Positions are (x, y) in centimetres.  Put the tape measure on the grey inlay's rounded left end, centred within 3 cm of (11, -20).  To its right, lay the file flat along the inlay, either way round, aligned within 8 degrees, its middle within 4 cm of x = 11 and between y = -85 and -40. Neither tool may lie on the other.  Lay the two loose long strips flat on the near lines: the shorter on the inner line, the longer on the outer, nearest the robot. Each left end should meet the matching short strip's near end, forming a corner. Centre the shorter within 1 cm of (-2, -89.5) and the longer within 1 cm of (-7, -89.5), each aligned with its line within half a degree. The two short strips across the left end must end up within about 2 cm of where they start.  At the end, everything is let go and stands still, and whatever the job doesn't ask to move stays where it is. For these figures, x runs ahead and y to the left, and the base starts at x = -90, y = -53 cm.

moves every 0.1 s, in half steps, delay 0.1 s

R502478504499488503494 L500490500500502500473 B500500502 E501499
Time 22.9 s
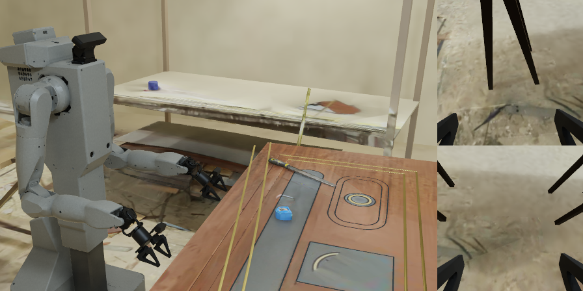C520 R448755627570561463463486408089e312725692 L505752760576560475460513409090e361725812 E500538

R500462511500478504493 L505476502500502500473
R501440508497468508495 L505462507501504502485
R500434506495464509500 L509448511501506502500
R501430508495460509500 L512434514501508502500
R502430510497460508500 L513428516502508504500
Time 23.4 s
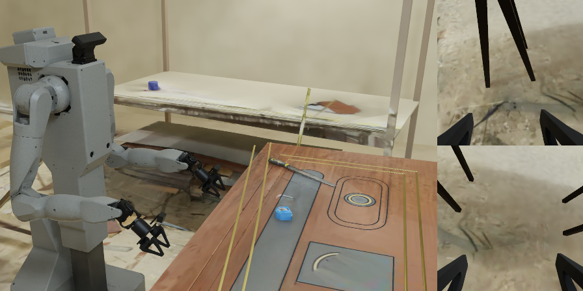C520 R450744631574564480486485402082e308722678 L503748760573563472456512411062e363724815 E500538

R503430512496458510500 L518418516501508502500
R503430512496458510500 L518414516501510502500
R503426512495458509500e503442376 L516416517501510502500
R502426510495458509500e510434377 L517416519501510502500
R505426511495458509500e516428383 L517416521503510503500e626400703
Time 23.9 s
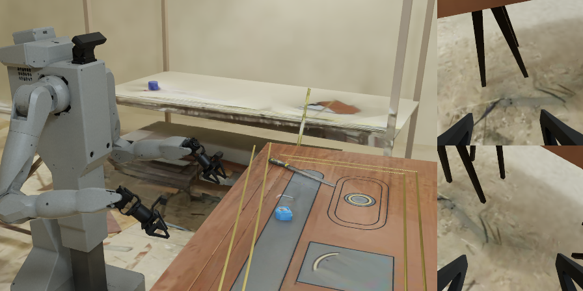C520 R451729636572569505521485403082e307712651 L504732763567566466448509415062e372721825 E500538

R506424510495458509500e525424388 L511414521505512507500e639374715
R508422508495458509500 L512400534506514508500e648348720
R509424505494460507500 L512382540506516510500e655324722
R514430512494462507500 L506372552509518511500e649306718
R518440516496462506500 L499366561510520513500e638292713
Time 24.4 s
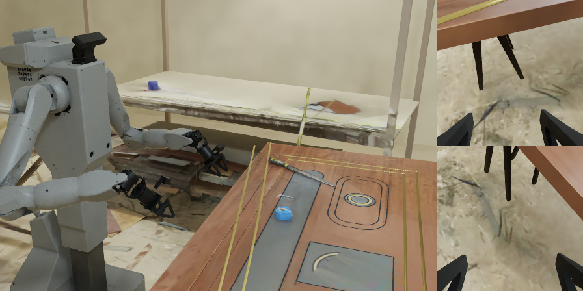C520 R452713642562574527553486416082e313697629 L505724763564566461444507418062e384713844 E500538

R525444529497462508500 L486368577509520516500e619280713
R531446533497460508500 L477368592509520516500e599266712
R524462521497474503500e554468478 L478386583510518513500e584280688
R530468526497472503500e564472487 L467396592510518513500e566264689
R534474536497466508500 L455404601509520516500e546246689
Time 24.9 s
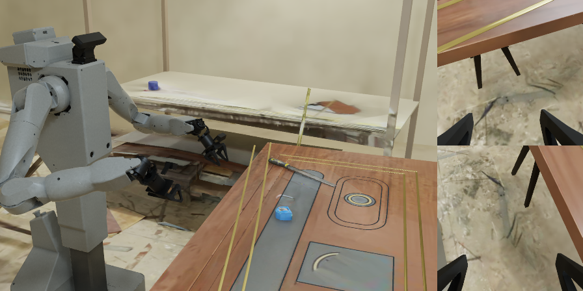C520 R457701650546577544577489438082e327685620 L505712769558569457437505423062e395695865 E500538

R543482547497460508500 L445416612509522516500e531222689
R553478554498458505500e604476511 L436428622509522516500e519190687
R556482557499458507500e609476517 L424446625508524518500e510164676
R555488555499460507500e606474521 L421456622508526518500e491194655
R540490538499474503500 L425462601507524517500e495228628
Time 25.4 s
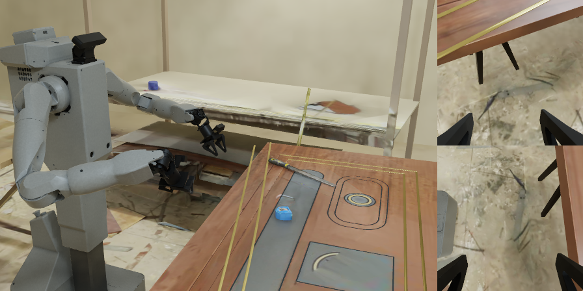C520 R465699661524581554594495466082e346680620 L502705781554571455433504426062e398675882 E500538

R535494527499480503500 L430474577507526517500e499260602
R526504522500480504500 L435484557505526517500e506286582
R528512521498482505500e551472507 L442490543504526516500e511310565
R523506525500482504500e542468502 L451492529503524514500e516336550
R515498509501490502500 L457494517503522512500e520358537
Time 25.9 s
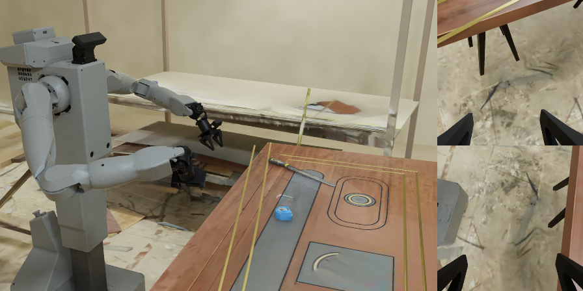C520 R472700669510582557599498486082e361675624 L498703793550574455431503428062e394657894 E500538

R516498496500496500500 L466500506504520509500e526376526
R508510499501494502500 L473504498503518507500e530394516
R509518501499492503500e516480496 L482506492503514507500e532414509
R507522506499492503500e517474493 L488508492502510506500e529434503
R511510500499494503500 L498508496503506501500
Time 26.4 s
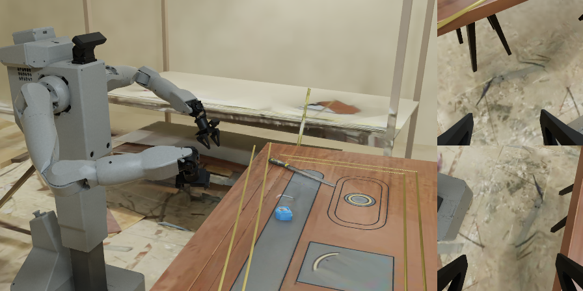C520 R475701671504582557600499494082e366671624 L493704795542577451425500434062e396641898 E500538

R516502491500496500500 L506504500
R509506496 L502504499
R500506504e506492498 L504496498
R497508503e501492497 L506492498
R497506499 L506492498
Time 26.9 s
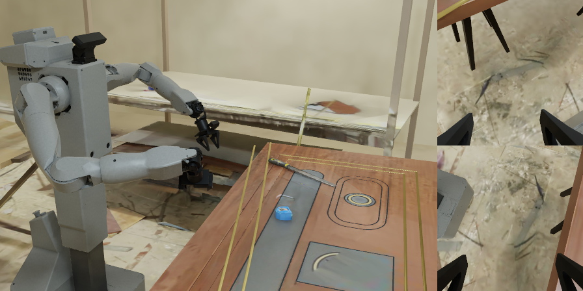C520 R477702670502582557600500497082e369668624 L493705795541577451424500435062e399636898 E500538

R500502496 L504494500
R498502496 L504494500
R497504499 L502498499
R499504498
hold
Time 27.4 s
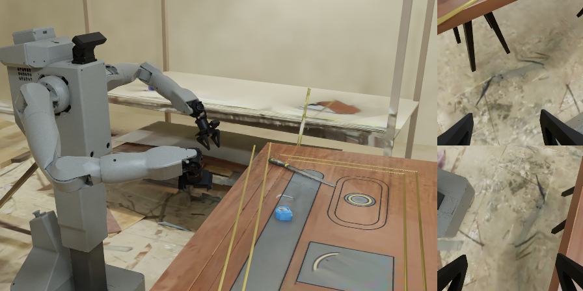C520 R477702670502582557600500497082e369668624 L494704794541577451424500435062e400636898 E500538

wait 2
B505500499
B510501500
B514501500
B518501500
B519502500
B520502500
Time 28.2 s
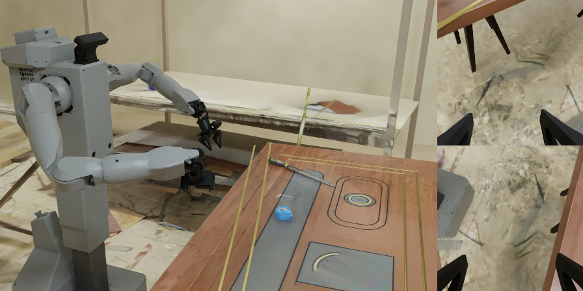C520 R480702669502582557600500497082e372668623 L496705793541577451424500435062e402636897 E500538

B520502500
B520503500
B520503500
B520503500
B520503500
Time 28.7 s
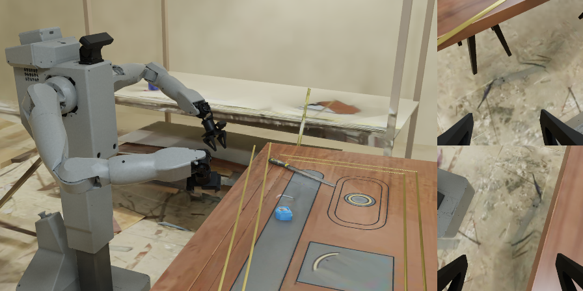C520 R485702667502582557600500497082e378668621 L502705791541577451424500435062e408636895 E500538

B520503500
B520502500
B520502500
B520502500
B519503500
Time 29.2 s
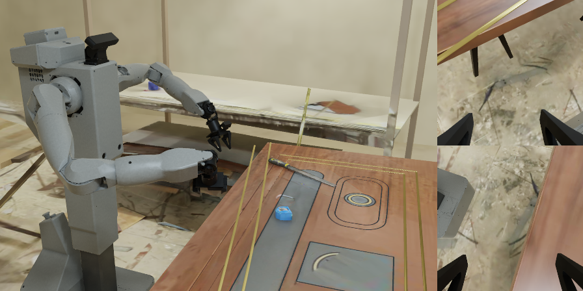C520 R491702665502582557600500497082e383668619 L508705789541577451424500435062e414636893 E500538

B519503500
B519503500
B520503500
B520503500
B520503500
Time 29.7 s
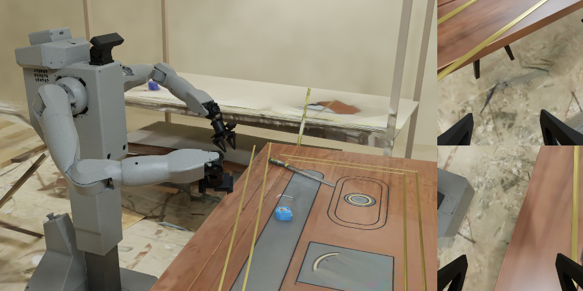C520 R497702663502582557600500497082e389668617 L513705787541577451424500435062e419636891 E500538

B520503500
B520503500
B520502500
B520502500
B520502500
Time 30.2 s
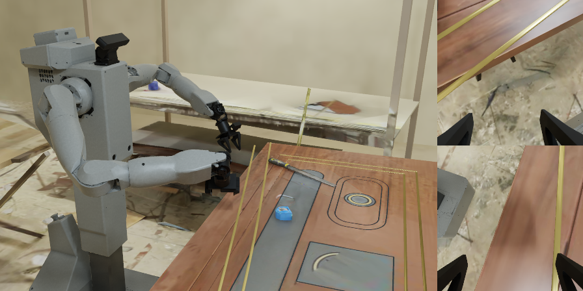C520 R503702661502582557600500497082e395668615 L520705785541577451424500435062e426636889 E500538

B520503500
B520503500
B520503500
B519503500
B519503500
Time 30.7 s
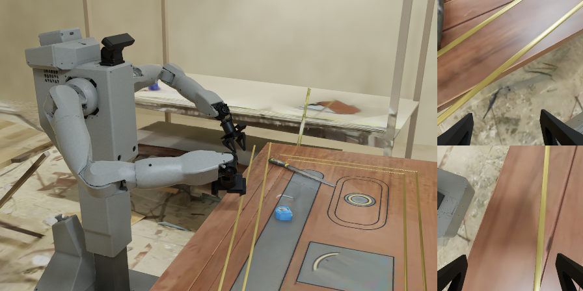C520 R508702659502582557600500497082e401668613 L525705783541577451424500435062e431636887 E500538

B519503500
B520503500
B520503500
B520503500
B520502500
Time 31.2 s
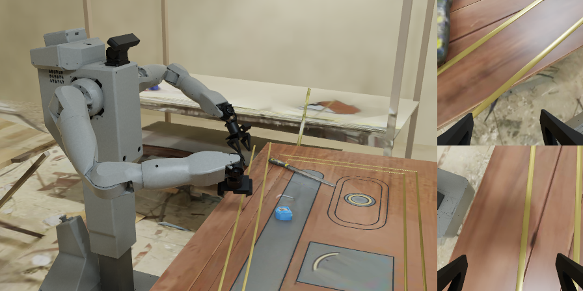C520 R515702657502582557600500497082e407668611 L532705781541577451424500435062e438636885 E500538

B520502500
B520502500
B520503500
B520503500
B520503500
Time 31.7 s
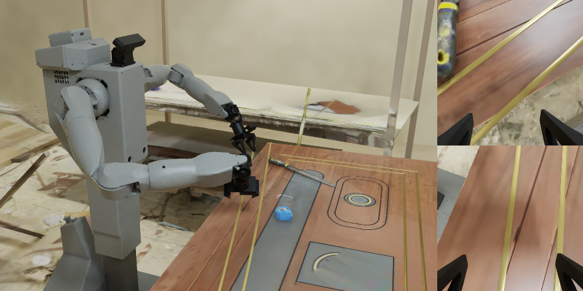C520 R521702655502582557600500497082e413668609 L537705779541577451424500435062e443636883 E500538

B520503500
B519503499
B519503500
B519503500
B520503500
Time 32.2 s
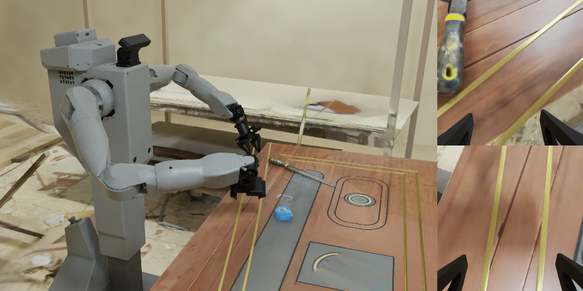C520 R527702653502582557600500497082e419668607 L543705778541577451424500435062e449636881 E500538

B520502500
B520502500
B520502500
B520503500
B520503500
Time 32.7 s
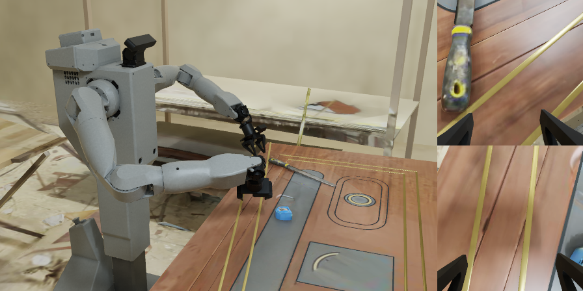C520 R532702651502582557600500497082e424668605 L549705776541577451424500435062e455636879 E500538

B520503500
B520503500
B520503500
B520503500
B520503500
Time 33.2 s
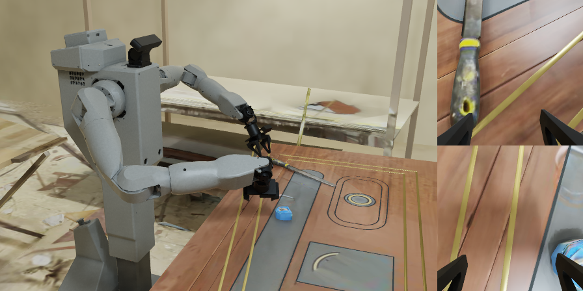C520 R538702649502582557600500497082e430668603 L555705774541577451424500435062e461636877 E500538

B519503500
B519502500
B519502500
B520502500
B520503500
